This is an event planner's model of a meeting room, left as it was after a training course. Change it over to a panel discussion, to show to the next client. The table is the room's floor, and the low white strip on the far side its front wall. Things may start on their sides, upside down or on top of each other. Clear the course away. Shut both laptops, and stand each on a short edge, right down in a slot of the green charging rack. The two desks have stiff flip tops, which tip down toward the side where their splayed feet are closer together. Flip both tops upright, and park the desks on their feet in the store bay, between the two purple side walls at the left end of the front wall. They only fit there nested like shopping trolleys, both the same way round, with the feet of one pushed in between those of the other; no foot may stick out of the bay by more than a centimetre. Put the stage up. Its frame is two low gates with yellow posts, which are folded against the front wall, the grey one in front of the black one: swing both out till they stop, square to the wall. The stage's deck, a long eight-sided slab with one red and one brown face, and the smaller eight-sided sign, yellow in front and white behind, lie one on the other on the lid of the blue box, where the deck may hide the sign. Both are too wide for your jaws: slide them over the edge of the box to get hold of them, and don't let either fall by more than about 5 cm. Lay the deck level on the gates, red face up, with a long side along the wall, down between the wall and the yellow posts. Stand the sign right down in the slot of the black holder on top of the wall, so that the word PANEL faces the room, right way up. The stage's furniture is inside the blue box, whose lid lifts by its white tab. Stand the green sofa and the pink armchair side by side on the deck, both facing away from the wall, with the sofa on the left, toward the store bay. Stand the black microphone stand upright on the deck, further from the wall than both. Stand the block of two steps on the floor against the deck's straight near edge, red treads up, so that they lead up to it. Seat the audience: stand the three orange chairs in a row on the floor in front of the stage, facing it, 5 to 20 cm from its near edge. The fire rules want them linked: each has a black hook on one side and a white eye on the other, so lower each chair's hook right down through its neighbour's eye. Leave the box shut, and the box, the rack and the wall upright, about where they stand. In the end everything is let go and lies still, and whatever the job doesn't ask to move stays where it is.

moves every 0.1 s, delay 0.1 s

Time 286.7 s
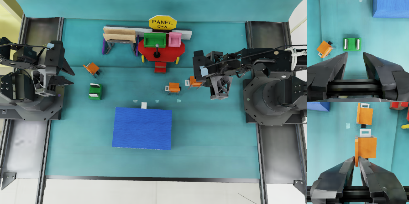C577 R539675303464593501496497600004 L437662301549587498497499400025

R427483504500503505497
R432507503500503499497
R438525502499504495497
R454544500499504491497
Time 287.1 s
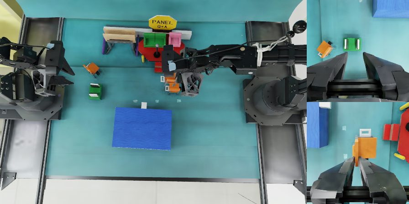C577 R516678305466594502501498600004 L437662301549587498497499400025

R466553499499503489497
R480534499500501493497
R489511499
R492495500
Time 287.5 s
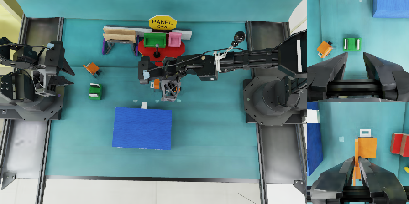C577 R510693304477597502503499600004 L437662301549587498497499400025

R494492500
R494491500500501503497
R495493500
R496494499
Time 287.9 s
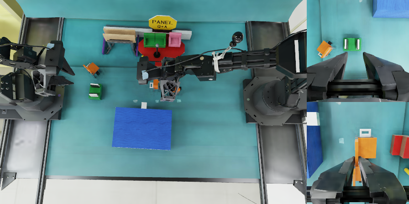C577 R509692304476597502503499600004 L437662301549587498497499400025

R497495500
R498495500
R499496501
R500496500
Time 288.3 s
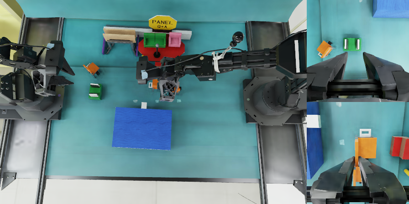C577 R508692304475597502503499600004 L437662301549587498497499400025

R500497500
R500497501
hold
hold
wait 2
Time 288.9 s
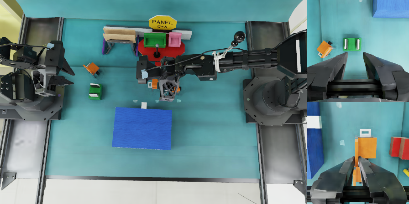C577 R508691304474597502504499600004 L437662301549587498497499400025

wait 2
R503503499
R505505499
R507507498
R508509497
R509509496500501498497
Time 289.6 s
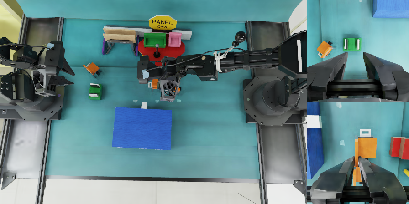C577 R509691304473596502504499600004 L437662301549587498497499400025

R509509495
R507508496
R505505497
R504504497
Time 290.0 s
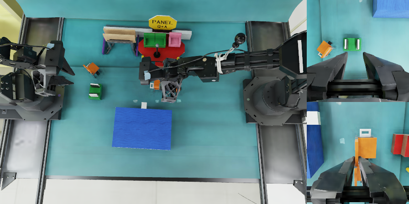C577 R510693304474597503505499600004 L437662301549587498497499400025

R504504497
R504504497
R504504497
R503503498
R502503499
R501502499
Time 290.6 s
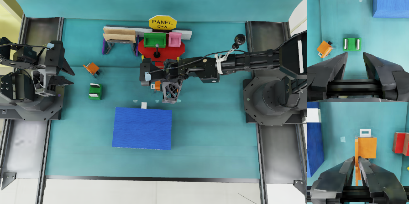C577 R511693303475597502505499600004 L437662301549587498497499400025

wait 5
R501503501500500499497
R501505500
R501508501500500498497
R501508500500500497497
R501508501
R501506500
R500504500
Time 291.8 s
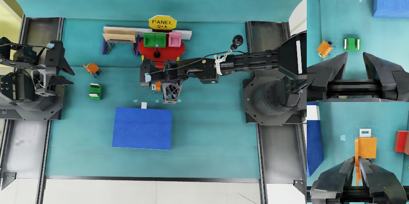C577 R511695303477597502504498600004 L437662301549587498497499400025

R499504500
R499504500
R499504500
R498502500
hold
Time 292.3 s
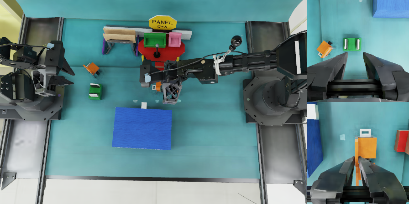C577 R512696303478597502504499600004 L437662301549587498497499400025

hold
R498499500
hold
hold
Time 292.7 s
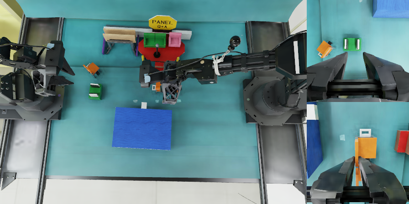C577 R511696303478598502504498600004 L437662301549587498497499400025

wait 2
R500501501500500502497
R501504501
R502508500500500502497
R505508500
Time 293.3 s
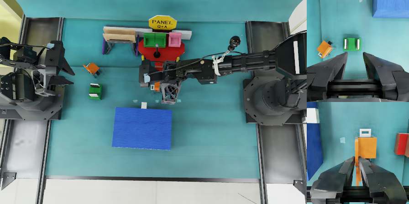C577 R510697303475597503504498600004 L437662301549587498497499400025

R505506500
R506505500
R505504500
R505503501
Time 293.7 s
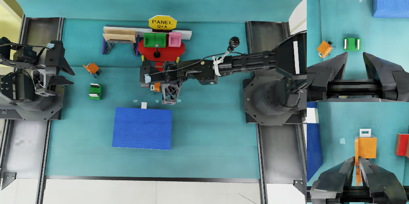C577 R511697303475597503504498600004 L437662301549587498497499400025

R504502500
R502501500
R502501500
R502501501
hold
R502501501
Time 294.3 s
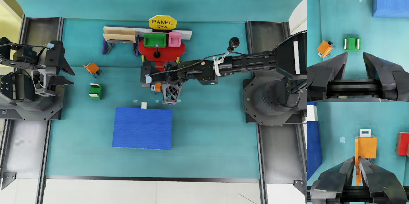C577 R511698303475597503504498600004 L437662301549587498497499400025

R502501501
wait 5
R500500500500500500522
R500500500500500500522
R499500500500500501515
R497498500
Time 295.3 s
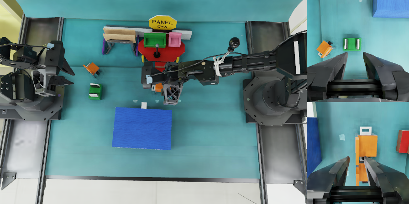C577 R512698303476597503504498600025 L437662301549587498497499400025

R497498500
R497498500
R498499500
R498498500 L503511511506508507510
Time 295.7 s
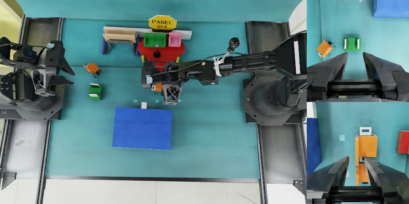C577 R512698303476597503504498600024 L437662301549587498497499400025

R499498500 L507522522512516514510
R501490500 L507530531514521519506
R504481500 L506532533512522520500
R508466500 L503532533509523520500
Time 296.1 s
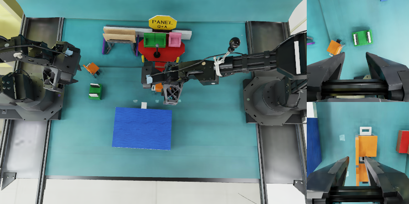C577 R512698303476597503504498600024 L439670308533594501474510404034

R511457500 L500533533506524520500
R524449500500500504500 L496534533503526519500
R535445500500500506500 L493535532500526519500
R549451499499500507500 L495521521500515511500
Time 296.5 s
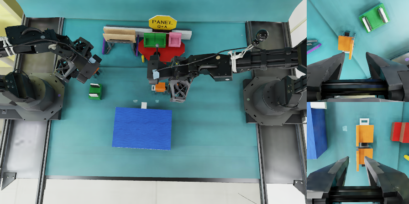C577 R518683302474596502504499600024 L439683319508600500442505419034

R555458499499500506500 L497508510500505504500
R560466499500500506500 L500500503
R563472498500500506500 L501498502
R566480496500500506500 L500498501
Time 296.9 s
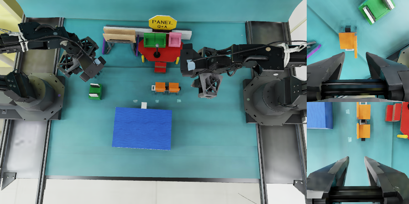C577 R540665301463593502504499600025 L438687323501600499434500424034

R567486495499500506500 L500497501
R568497494500499506500 L500497502
R568506492500499506500 L499498501
R543508495
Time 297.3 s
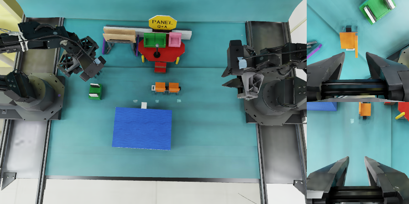C577 R564660298452588502502499600025 L438687323501600500434500424034

R518509498
R504508500499501496500
R501507501499500496500
R500507501499500496500
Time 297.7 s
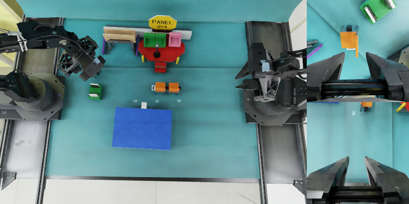C577 R569660297450587501502499600025 L438687323502600500434501424034

R499506501499501497500
R499506500500501497500
R500504500
R499502499
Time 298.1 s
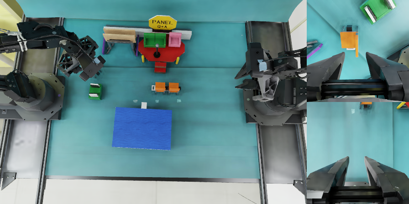C577 R569661298452588502503500600025 L438687323502600500434501424034

R499501499
hold
hold
hold
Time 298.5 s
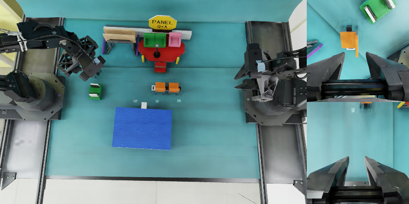C577 R569662298453588502503500600025 L438687323502600500434501424034

L499510499499500501500
L498518498499500502500
L498523497
L498521497
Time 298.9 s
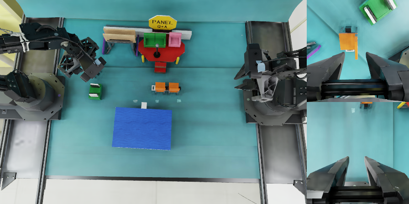C577 R568662298453588502503500600025 L437691323501600499434500424034

L499518497499500502500
L499512498
L499511498
L499510498
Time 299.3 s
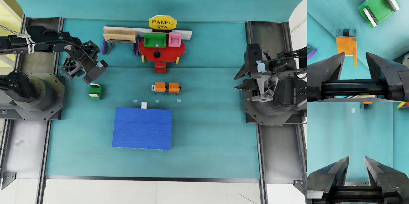C577 R568662298453588502503500600025 L437695323500600499435499424034

L499511498
L499512498
L501507499500500500500
L502503499
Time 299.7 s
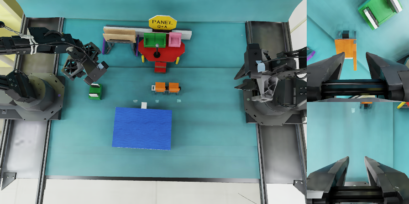C577 R568662298453588502503500600025 L437697323500600499435499424034

hold
L500502498
L501501498
hold
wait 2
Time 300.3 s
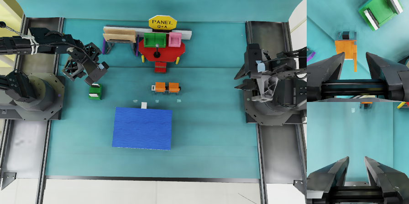C577 R568662298453588502503500600025 L437698322499600499435499424034

hold
L500500501501500499466
L500500500501500499466
L500500500500500499480
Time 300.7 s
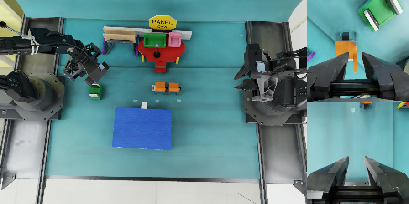C577 R568662298453588502503500600025 L438698322500600499435499424013

hold
hold
hold
hold
hold
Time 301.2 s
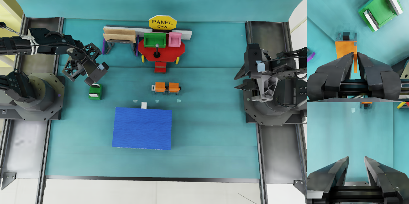C577 R568662298453588502503500600025 L438698322500600499435499424005

L501486501
L502471501500499500496
L523464502501492500496
L543466502501486499496
L562477496500483499496
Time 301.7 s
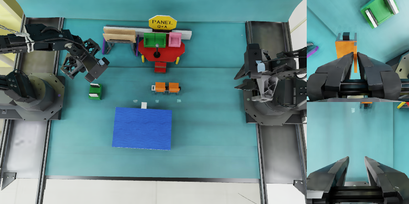C577 R568662298453588502503500600025 L443689322499600499442499418005

L570486493500481499496
L574494486500480499496
L574497482500480499496
L572501475500480499496
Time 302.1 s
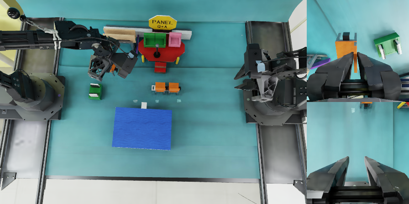C577 R568662298453588502503500600025 L463687319499600499463499407005

L570503472500480499496
L567507466500481499496
L565508462501481498496
L543504473501488498496
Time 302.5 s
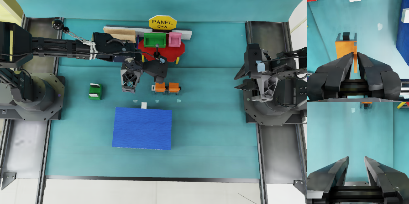C577 R568662298453588502503500600025 L486690309498600498489498401005

L523497486501496497496
L510493499501499497496
L507492502
L506493502
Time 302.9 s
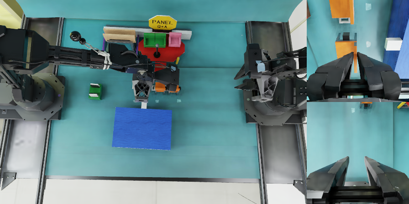C577 R568662298453588502503500600025 L492692303498600499495498400005

L506493502
L505494502
L504495501
L502497501
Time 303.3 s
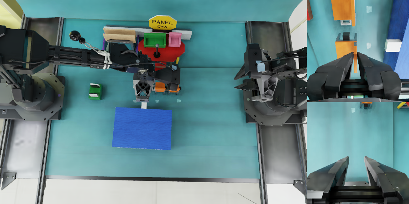C577 R568662298453588502503500600025 L494691303500600499495499400005

L501497501
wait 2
L503501500
L506503500
L507505501
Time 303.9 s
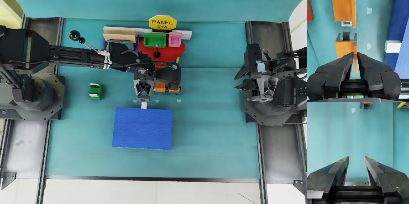C577 R568662298453588502503500600025 L495690304502600499495499400005

L506509500499499501496
L506511500
L506510500
L504509500
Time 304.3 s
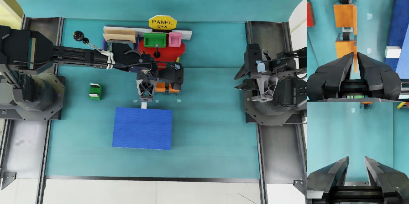C577 R568662298453588502503500600025 L498692304502600499496499400005

L502507500
L500506499
L500505499
L499504500
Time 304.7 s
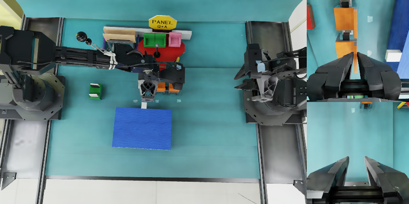C577 R568662298453588502503500600025 L498693304502600499496499400005

L499505499
L499504499
L499503501
hold
hold
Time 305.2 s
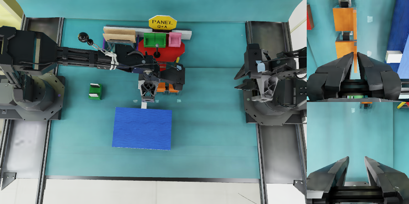C577 R568662298453588502503500600025 L498694304501600499496499400005

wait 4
L499502499
L499504500500500502496
L498506499
L498507500
L500503500
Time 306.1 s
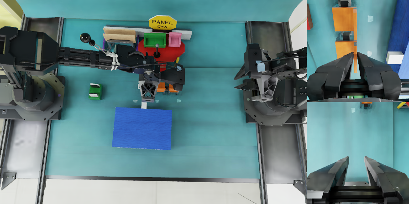C577 R568662298453588502503500600025 L498695304500600498496498400005

L499503500
L498502500
L498502500
L498502500
hold
L499502500
L499502500
L498501500
L498501500
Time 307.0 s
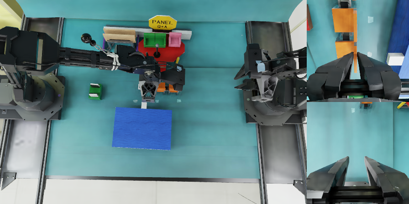C577 R568662298453588502503500600025 L498696304499600498496498400005

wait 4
L501502500
L499505500
L500506500500500499496
L499508500
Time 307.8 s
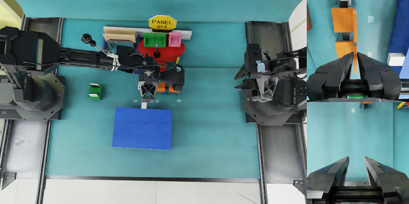C577 R568662298453588502503500600025 L498697304500600498497498400005

L500505499
L500503500
hold
hold
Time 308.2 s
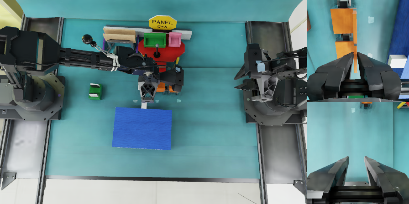C577 R568662298453588502503500600025 L498698304500600499497499400005

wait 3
L500500500
L501499499
L501499500500500499521
L501499499500500499521
L500499499500500500516
hold
hold
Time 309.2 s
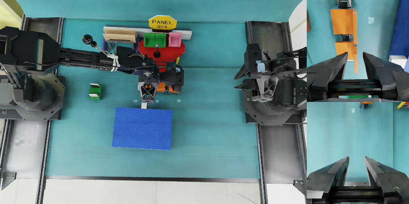C577 R568662298453588502503500600025 L498698304500600499497499400025

hold
hold
L501487500
L500478499
L498459500500500497540
